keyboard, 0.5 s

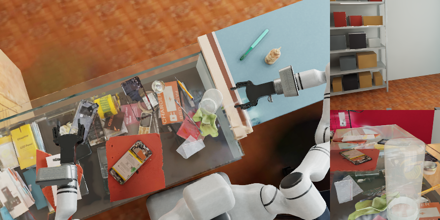R 255 1196 289, -89 44 -15, -16 0 99, 61. L -309 1094 175, -10 26 96, 99 2 10, 62. Camera 1252, 0 98 20, 100 0 0

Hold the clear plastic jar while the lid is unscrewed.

R> a16 f6 s4 q1
